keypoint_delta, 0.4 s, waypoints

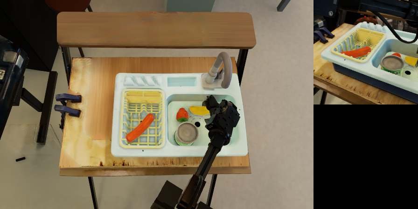R 182 721 238, -7 94 35, -20 -35 91, 40. Camera 766, 3 94 34, 100 -4 0

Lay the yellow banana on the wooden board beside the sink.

R495531514498499504500502496
